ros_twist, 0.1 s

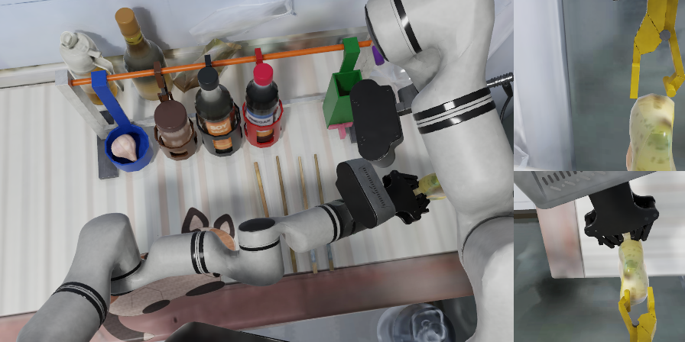R 421 -241 311, 9 -52 -85, 95 29 -8, 37. L 407 -228 147, 53 -77 -36, -83 -56 -3, 11. Camera 137 6 892, 31 7 -95, 21 -98 0

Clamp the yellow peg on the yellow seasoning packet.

right_twist: {linear: {x: -0.005, y: 0.003, z: -0.034}, angular: {x: -0.05, y: 0.08, z: 0.00}}
right_gripper: {position: 0.000}
left_twist: {linear: {x: 0.000, y: 0.000, z: 0.000}, angular: {x: 0.00, y: 0.00, z: 0.00}}
left_gripper: {position: 0.000}
